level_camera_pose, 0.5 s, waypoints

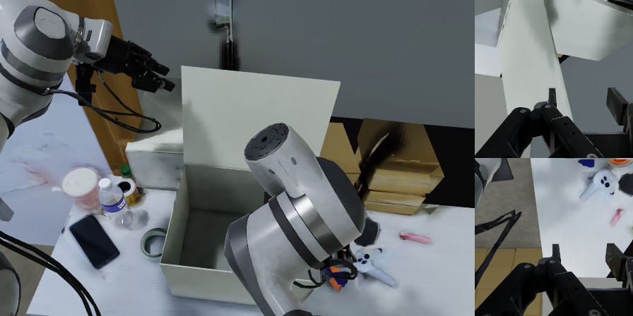R 241 610 264, 56 83 -6, 9 1 100, 50. L -142 504 621, 73 63 25, -33 1 94, 56. Camera 996, 3 79 61, 100 -4 0
R560653316556583494509501600050 L464626405573563525467501594056

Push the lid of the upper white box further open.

R563651316556583494509501600050 L462623404573563526466501594055
